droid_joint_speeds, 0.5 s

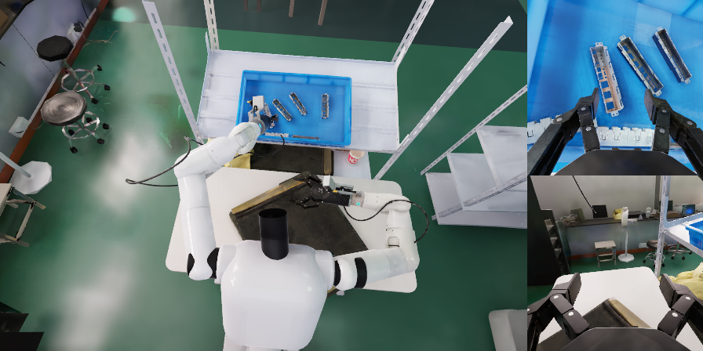R joints 61 -35 -16 73 -42 -87 10, 352 -62 364, 16 98 -12, 99 -16 -4, 96. L joints -128 74 70 -78 125 77 -156, 702 45 393, 76 -20 -61, -3 -96 28, 58. Camera -169 45 1423, 48 1 -88, 6 -100 2

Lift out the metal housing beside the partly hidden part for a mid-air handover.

[0.00, 0.00, 0.00, 0.00, 0.00, 0.00, 0.00, 0.00, -0.02, 0.29, 0.14, 0.14, 0.26, 0.16, -0.39, 0.40]
